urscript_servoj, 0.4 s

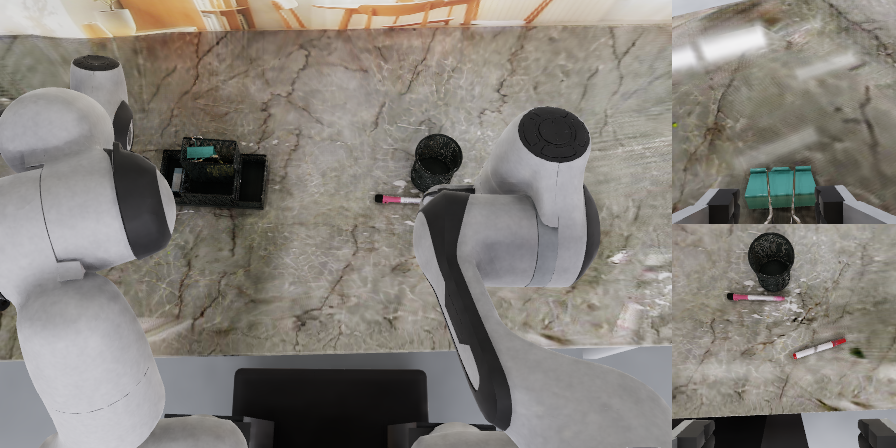R joints 0 -39 1 -158 0 120 44, 333 -215 311, 1 -1 -100, 2 -100 1, 78. L joints 6 32 13 -118 14 127 -105, 461 431 53, -44 17 -88, 37 93 0, 39. Camera 48 -7 1126, 32 1 -95, 3 -100 0
servoj([0.0050, -0.6728, 0.0199, -2.7577, 0.0081, 2.0912, 0.7759]) # right
rq_move(0) # right
servoj([0.1113, 0.5632, 0.2282, -2.0624, 0.2373, 2.2133, -1.8355]) # left
rq_move(126) # left

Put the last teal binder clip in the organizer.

servoj([0.1194, 0.5927, 0.2193, -2.0453, 0.2196, 2.2477, -1.8379]) # left
rq_move(124) # left
